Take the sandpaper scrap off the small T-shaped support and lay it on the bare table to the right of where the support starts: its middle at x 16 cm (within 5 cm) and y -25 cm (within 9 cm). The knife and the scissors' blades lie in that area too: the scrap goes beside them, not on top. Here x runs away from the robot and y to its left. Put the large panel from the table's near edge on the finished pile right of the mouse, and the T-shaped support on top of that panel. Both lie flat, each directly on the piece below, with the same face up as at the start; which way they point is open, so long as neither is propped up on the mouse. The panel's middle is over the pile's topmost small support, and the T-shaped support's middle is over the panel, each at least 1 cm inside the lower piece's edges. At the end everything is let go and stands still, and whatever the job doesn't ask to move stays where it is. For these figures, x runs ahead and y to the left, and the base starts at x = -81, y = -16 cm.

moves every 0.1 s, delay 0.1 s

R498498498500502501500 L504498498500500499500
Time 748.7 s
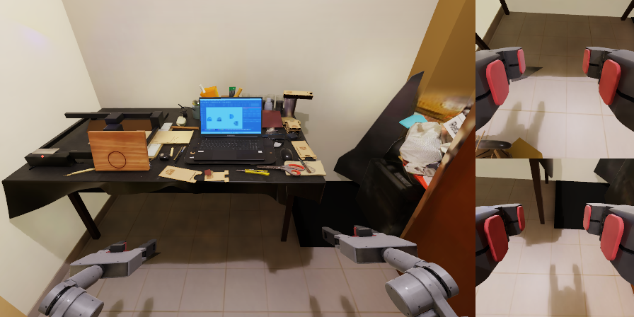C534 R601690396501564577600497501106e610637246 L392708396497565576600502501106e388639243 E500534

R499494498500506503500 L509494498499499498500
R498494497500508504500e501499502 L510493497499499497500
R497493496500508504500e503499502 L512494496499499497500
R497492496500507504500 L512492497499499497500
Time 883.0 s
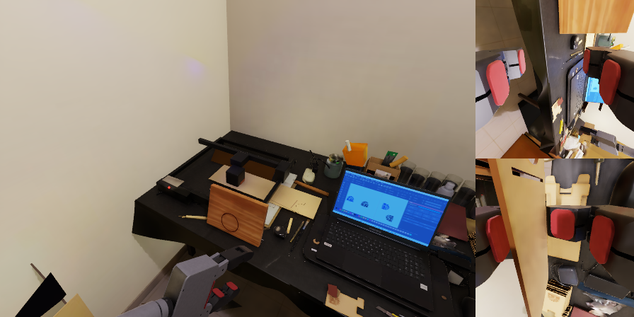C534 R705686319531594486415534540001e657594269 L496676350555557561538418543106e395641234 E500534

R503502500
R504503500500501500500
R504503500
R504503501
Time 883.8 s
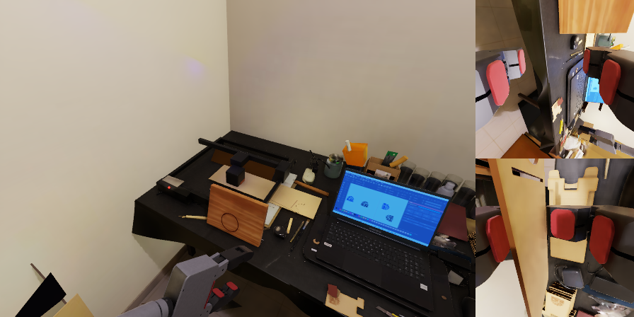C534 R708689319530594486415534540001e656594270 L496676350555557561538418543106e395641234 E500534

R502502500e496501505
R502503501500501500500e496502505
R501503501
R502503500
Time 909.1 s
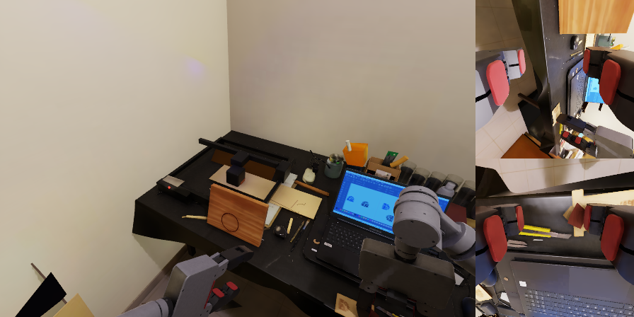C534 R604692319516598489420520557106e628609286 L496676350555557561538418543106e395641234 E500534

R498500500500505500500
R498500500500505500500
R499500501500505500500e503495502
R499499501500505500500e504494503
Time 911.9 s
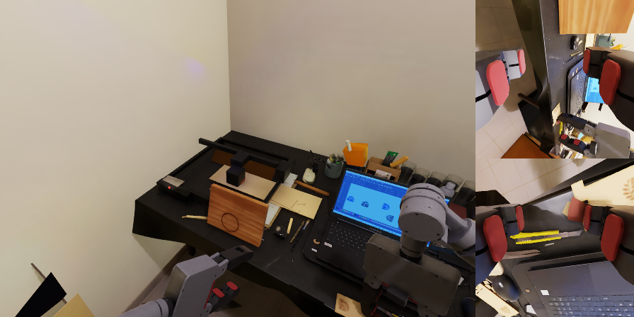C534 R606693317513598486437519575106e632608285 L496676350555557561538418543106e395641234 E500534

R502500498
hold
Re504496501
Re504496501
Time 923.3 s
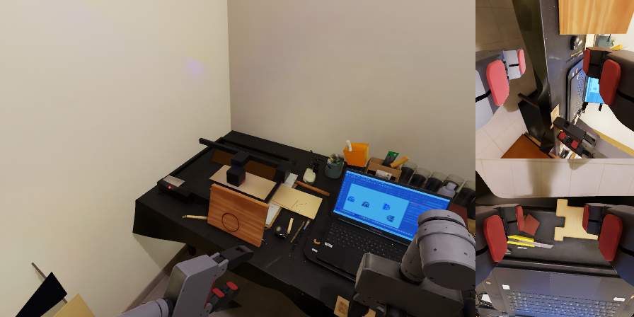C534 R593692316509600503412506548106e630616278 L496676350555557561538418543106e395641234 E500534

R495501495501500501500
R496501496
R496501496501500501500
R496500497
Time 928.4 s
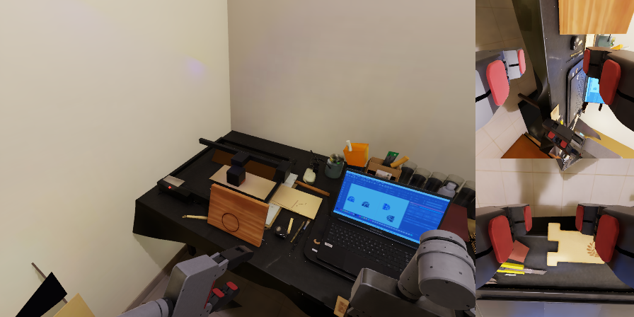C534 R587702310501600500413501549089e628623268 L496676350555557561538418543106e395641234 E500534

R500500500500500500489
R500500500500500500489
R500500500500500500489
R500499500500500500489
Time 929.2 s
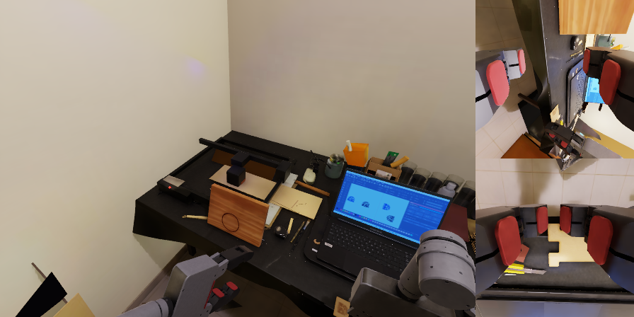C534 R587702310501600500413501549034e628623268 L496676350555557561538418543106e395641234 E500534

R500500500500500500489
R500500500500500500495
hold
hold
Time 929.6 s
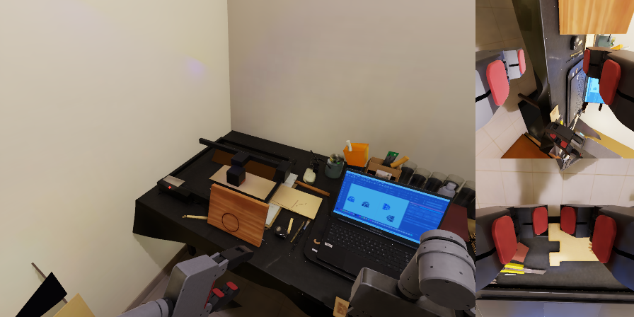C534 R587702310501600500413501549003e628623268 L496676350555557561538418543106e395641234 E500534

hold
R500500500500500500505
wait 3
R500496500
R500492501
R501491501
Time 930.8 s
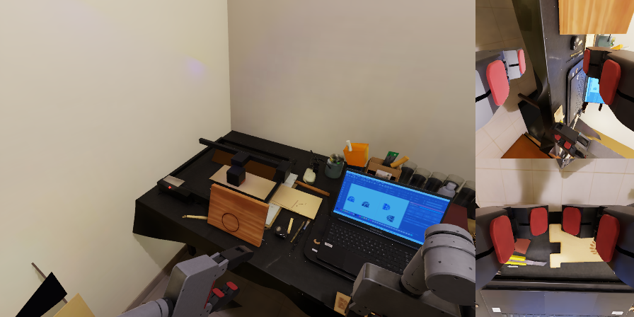C534 R588697312502600503413500549003e627622269 L496676350555557561538418543106e395641234 E500534

R503495505504500498500
R502498502
R501499500
hold
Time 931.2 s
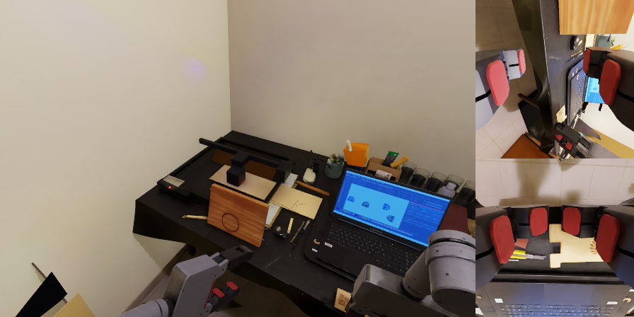C534 R588696313503600506413500549003e627622269 L496676350555557561538418543106e395641234 E500534

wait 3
R504496501
R508491501501500499500
R508491500502500498500
R509492500
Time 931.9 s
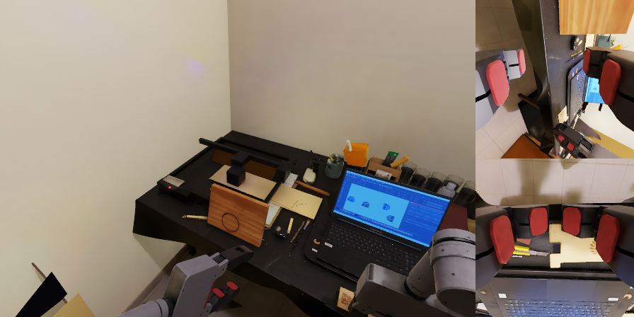C534 R591694313505600508413500549003e628622269 L496676350555557561538418543106e395641234 E500534

R511492501502500499500
R511492501
R511492501502500499500
R512492500
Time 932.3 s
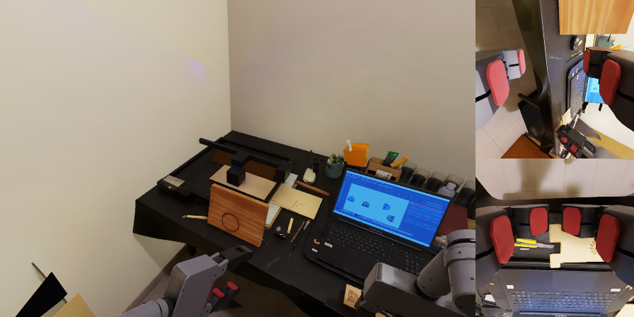C534 R595690314506599511413500549003e630621269 L496676350555557561538418543106e395641234 E500534

R512491501502500499500
R507495500
R508498500
R512498501e511496495
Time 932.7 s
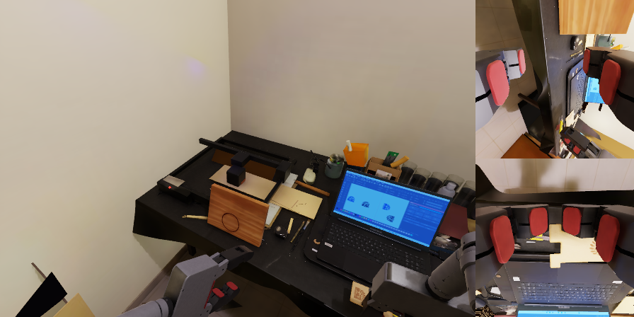C534 R599688314507599512413500549003e633620268 L496676350555557561538418543106e395641234 E500534

R514498501
R514498500
R514497500
R514497501
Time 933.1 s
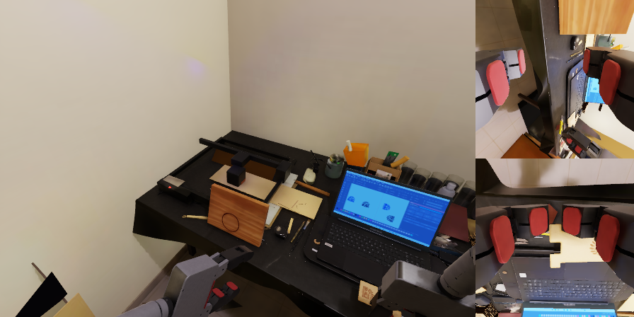C534 R605687314507599512413500549003e637619265 L496676350555557561538418543106e395641234 E500534

R513498501
R513498500
R514498500e514493491
R514498501500500501500e515493491
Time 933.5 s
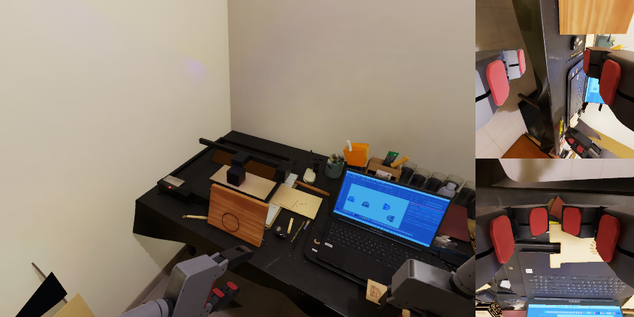C534 R611686314507599512413500549003e641617263 L496676350555557561538418543106e395641234 E500534

R514498501
R514498501
R514498500
R513498500
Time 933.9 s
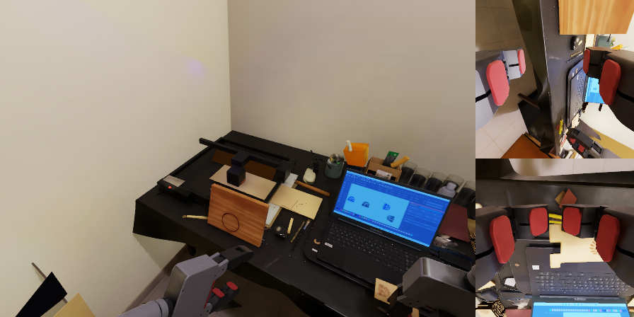C534 R617685314507599512413500549003e646615260 L496676350555557561538418543106e395641234 E500534

R513499500
R514499501
R514500500
R514500500500500501500
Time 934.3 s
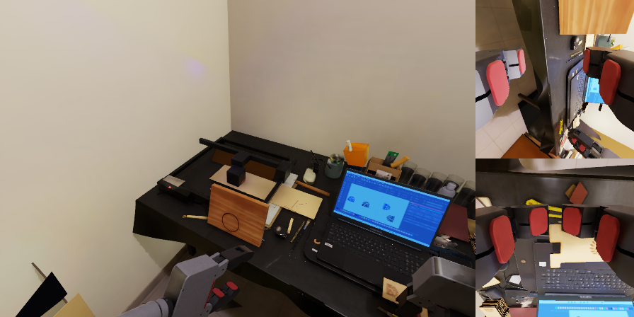C534 R623685314507599512413500549003e649613256 L496676350555557561538418543106e395641234 E500534

R514499500
R514499500499500501500
R513500500
R513500500e501501495
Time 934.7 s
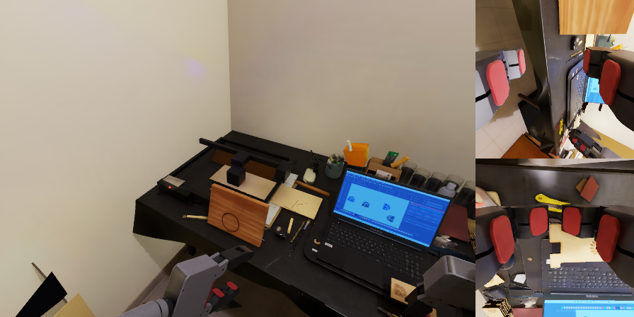C534 R629684314505599511413499549003e652611253 L496676350555557561538418543106e395641234 E500534

R514499500e500502496
R514499500499501501500
R514500499
R514500500
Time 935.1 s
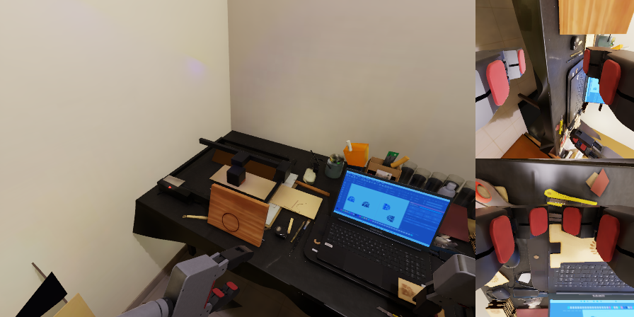C534 R635684314505599511413499550003e653611251 L496676350555557561538418543106e395641234 E500534

R513500500
R513499500499500501500
R513499500
R514499500
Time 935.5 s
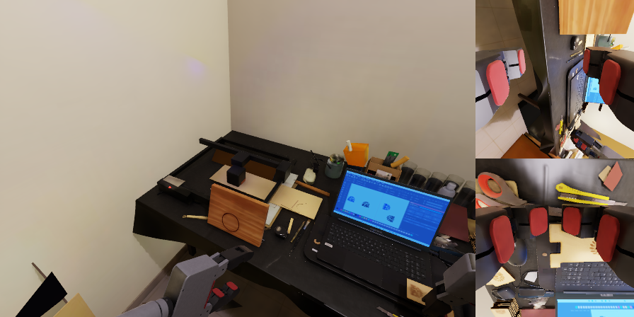C534 R641684314504600509413499550003e655609249 L496676350555557561538418543106e395641234 E500534

R514500500
R514500500e501500499
R514500500499500501500e500500500
R514499500
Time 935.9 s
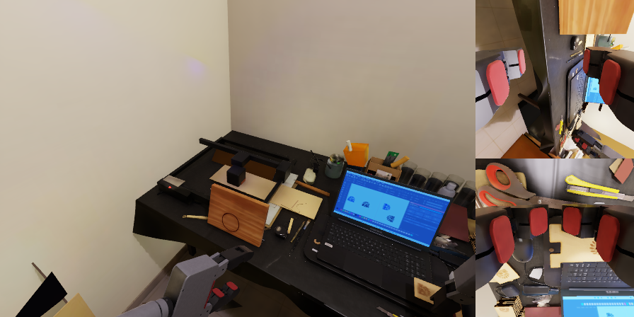C534 R647684314503600509413498550003e657608247 L496676350555557561538418543106e395641234 E500534

R513499500
R513500500
R514500500499500501500
R514499500
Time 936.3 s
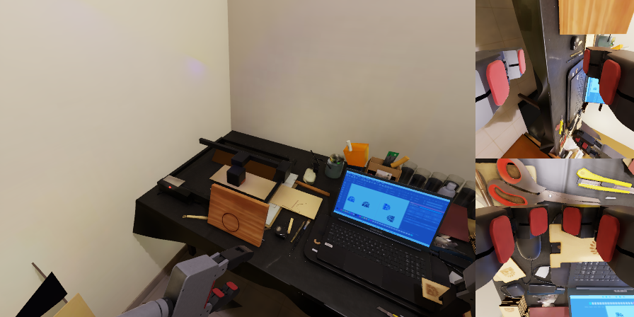C534 R653684313502600507413498550003e658607246 L496676350555557561538418543106e395641234 E500534

R514499500
R513500500
R514500500499500501500
R514499500
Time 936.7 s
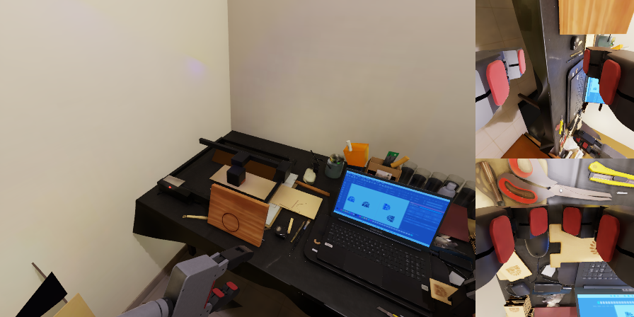C534 R659684313501600506413498550003e660605246 L496676350555557561538418543106e395641234 E500534

R513499500
R513500499
R513500499
R514500499499500501500e501499503
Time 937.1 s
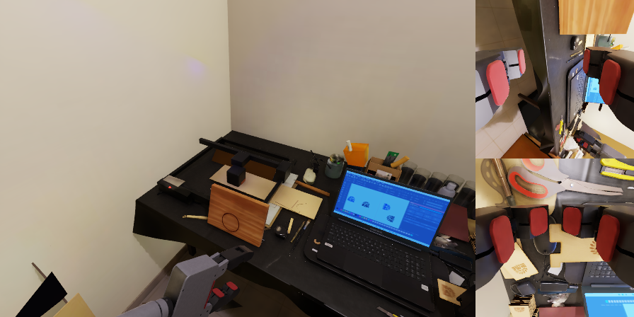C534 R665684313501600506413498550003e661603245 L496676350555557561538418543106e395641234 E500534

R514500499e500498505
R513500500
R513499500499500501500
R514499499
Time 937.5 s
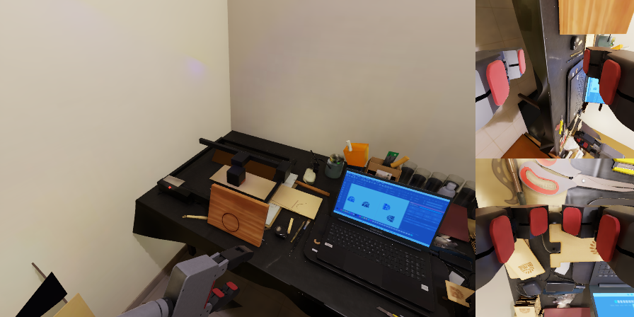C534 R671684312499600505414497550003e662602246 L496676350555557561538418543106e395641234 E500534

R514499499
R513500500
R514500500499500501500
R514500499
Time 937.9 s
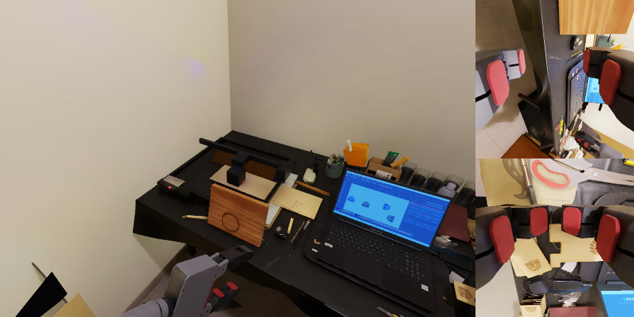C534 R677684312498600504414497550003e663600247 L496676350555557561538418543106e395641234 E500534

R514499499
R514499500
R514500500499500501500
R514500499
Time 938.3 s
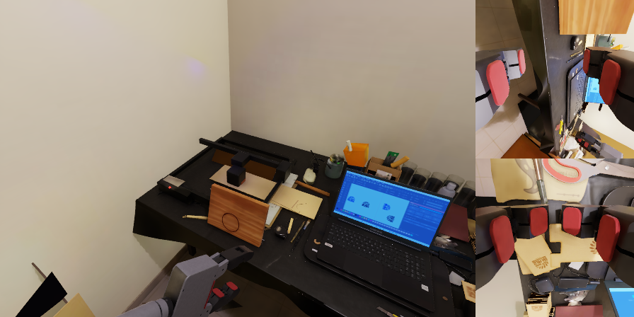C534 R682684311497600503414496550003e664598248 L496676350555557561538418543106e395641234 E500534

R514499500
R513499500
R514500499499500501500
R514500499
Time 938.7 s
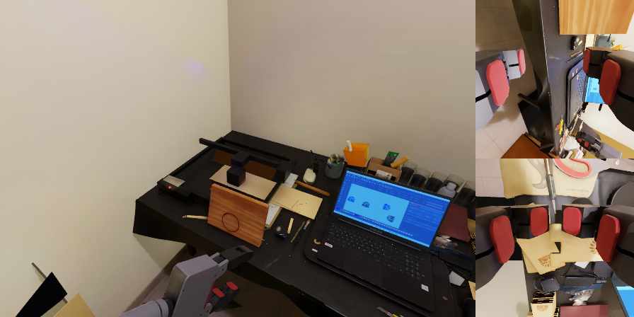C534 R688684311496600502414495550003e664595250 L496676350555557561538418543106e395641234 E500534

R513499500
R514499500
R514500500
R514500500499500501500
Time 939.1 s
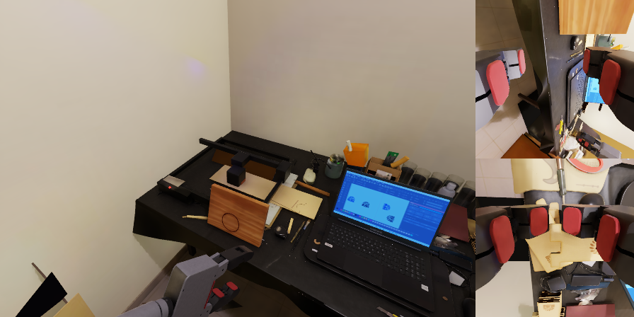C534 R694684310496600502414495550003e665593253 L496676350555557561538418543106e395641234 E500534

R514500500e498495514
R513500500
R511500500
R509500500
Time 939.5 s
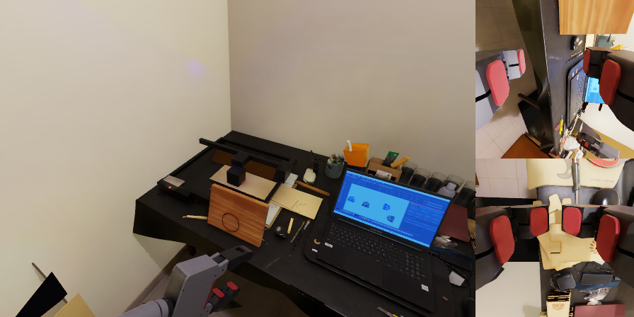C534 R700684310495600501414495551003e664591257 L496676350555557561538418543106e395641234 E500534

R508502500499501501500
R507504500
R507503501
R506503501
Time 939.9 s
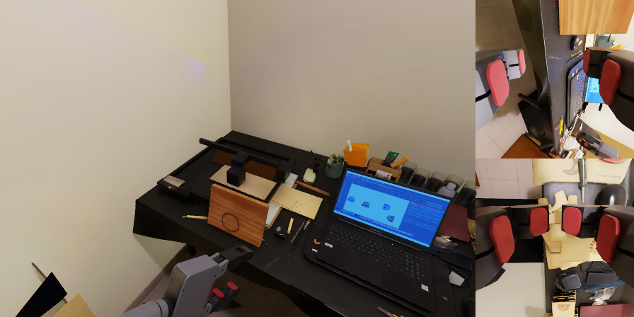C534 R703685309494600500414495552003e664589260 L496676350555557561538418543106e395641234 E500534

R506503500
R505503500
R504502500
R504502500499499501500
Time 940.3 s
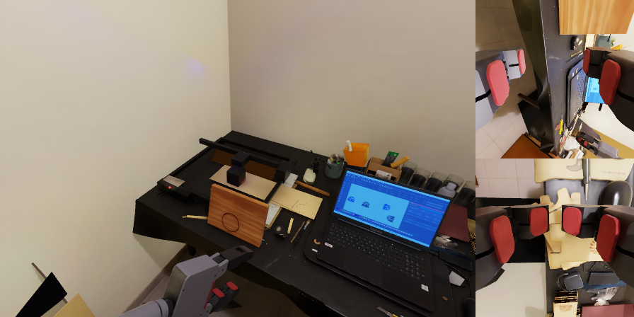C534 R705686309494600500414495551003e664588262 L496676350555557561538418543106e395641234 E500534

R504502500e498494509
R502500502
R502501501
R502503500
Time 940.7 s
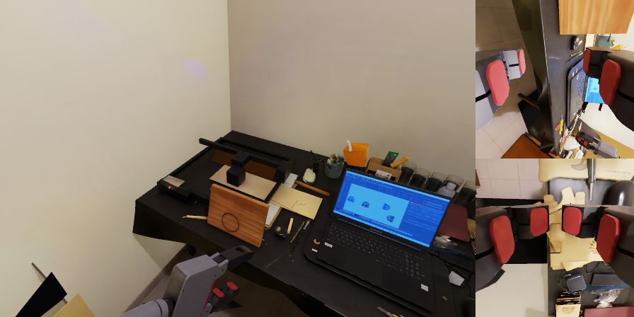C534 R706687309493600499414495551003e663586265 L496676350555557561538418543106e395641234 E500534

R503503500
R503502500
R503502500
R503503500
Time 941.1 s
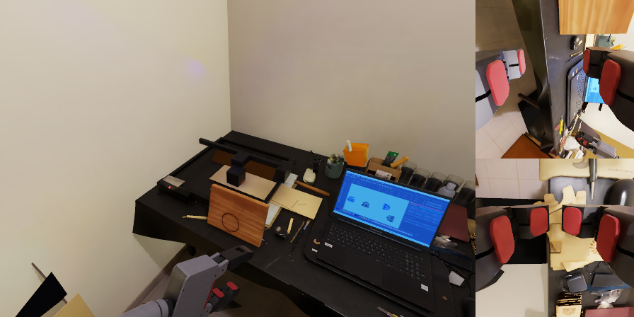C534 R707688309493600499414494551003e663585266 L496676350555557561538418543106e395641234 E500534

R503503500
R503502500
R503502500499500500500e497493509
Re498494508
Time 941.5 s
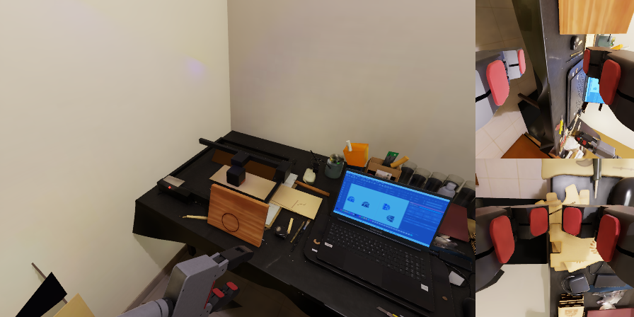C534 R709690308493600498414495551003e663584267 L496676350555557561538418543106e395641234 E500534

hold
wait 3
R500501500
R500503500
R500504500
